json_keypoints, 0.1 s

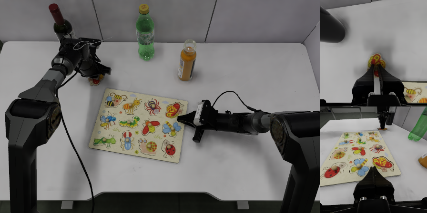R 362 -78 17, 24 85 -46, 96 -27 0, 0. L 531 235 17, 21 -3 -98, -13 -99 0, 11. Camera 9 -3 847, 44 0 -90, 1 -100 1
{"right": {"points": [333.8, -180.8, 72.8, 352.8, -75.7, 17.2, 372.1, -81.1, 17.2]}, "left": {"points": [505.6, 238.0, 134.8, 528.8, 219.2, 17.5, 532.8, 250.0, 17.5]}}

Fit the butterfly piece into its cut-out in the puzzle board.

{"right": {"points": [331.6, -182.1, 68.8, 350.0, -78.4, 10.4, 369.3, -83.8, 10.3]}, "left": {"points": [505.7, 237.8, 164.1, 528.4, 224.6, 46.6, 531.0, 244.5, 46.5]}}
